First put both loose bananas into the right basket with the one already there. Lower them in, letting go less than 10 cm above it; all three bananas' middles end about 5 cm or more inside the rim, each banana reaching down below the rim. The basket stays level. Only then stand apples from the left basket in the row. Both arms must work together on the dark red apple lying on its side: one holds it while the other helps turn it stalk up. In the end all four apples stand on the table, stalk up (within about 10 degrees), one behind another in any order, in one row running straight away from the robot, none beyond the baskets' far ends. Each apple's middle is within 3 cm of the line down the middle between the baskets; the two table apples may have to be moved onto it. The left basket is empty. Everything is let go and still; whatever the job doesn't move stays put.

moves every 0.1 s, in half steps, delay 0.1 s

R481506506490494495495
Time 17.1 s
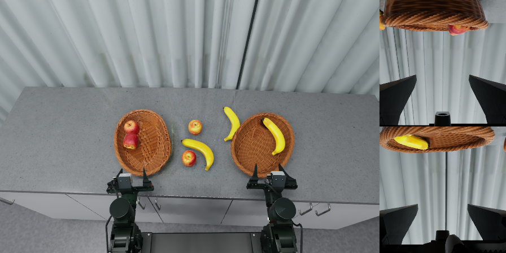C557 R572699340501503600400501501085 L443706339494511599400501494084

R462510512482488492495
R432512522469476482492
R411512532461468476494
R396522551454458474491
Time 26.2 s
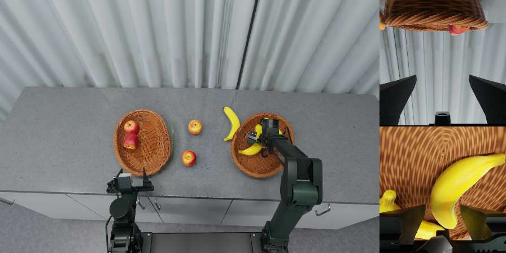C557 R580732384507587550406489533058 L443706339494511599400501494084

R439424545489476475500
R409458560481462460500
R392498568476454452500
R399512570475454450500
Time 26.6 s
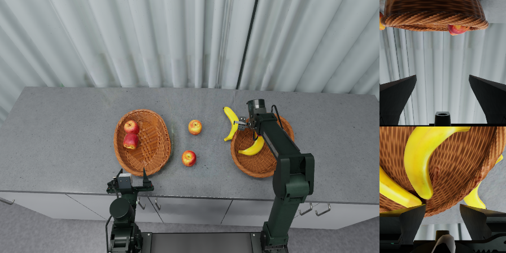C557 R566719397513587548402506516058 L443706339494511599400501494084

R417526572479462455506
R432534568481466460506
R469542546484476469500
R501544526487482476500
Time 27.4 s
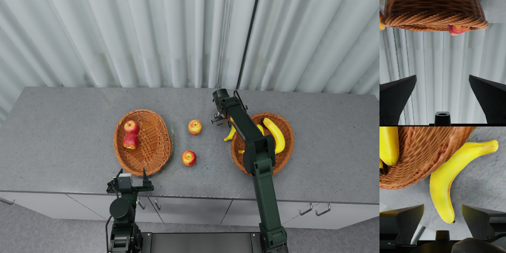C557 R550729414529586541409538483063 L443706339494511599400501494084

hold
R503502497
hold
hold
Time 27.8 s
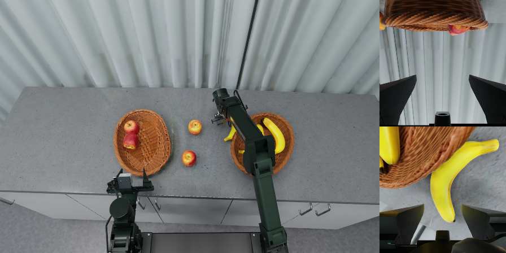C557 R550729414529586541409539483063 L443706339494511599400501494084

hold
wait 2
R508520512
R514542522
R518552527
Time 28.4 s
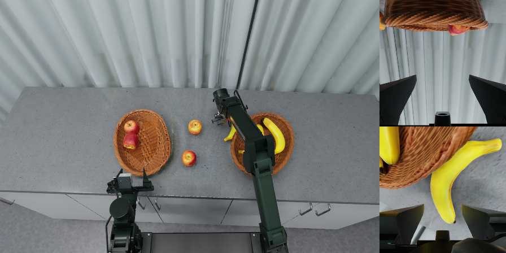C557 R551731415529586541410539483063 L443706339494511599400501494084

R515548527
R504524520503498503460
R496508511503498503460
R492500507503498503460
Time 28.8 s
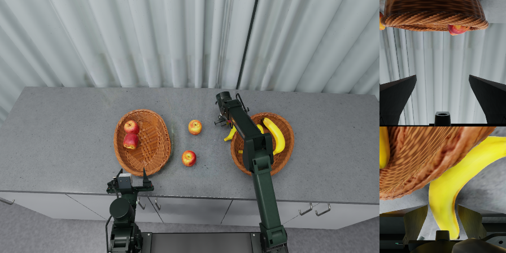C557 R554739418530587540410540483045 L443706339494511599400501494084

R494500505501498502461
R494500502501498502462
R494500502500498503462
R494500502
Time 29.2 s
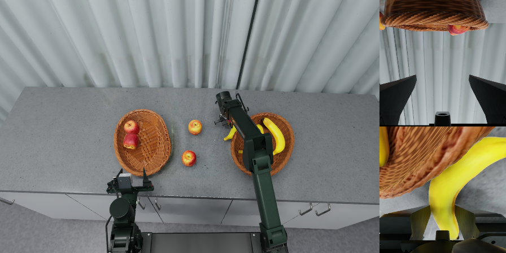C557 R554739419530586541410540483039 L443706339494511599400501494084

R496500501
R489492502503500503490
R479484503505502503490
R463460503510504505490
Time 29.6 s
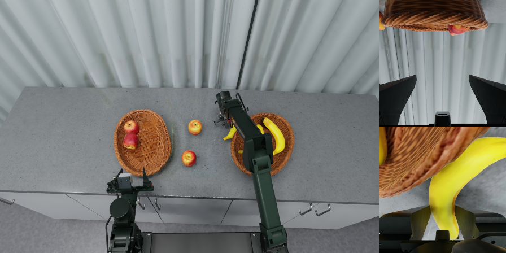C557 R553739419529587541409538482039 L443706339494511599400501494084

R450438504512504505490
R465410488510504505490
R486392472507504502490
R506408471506504500490
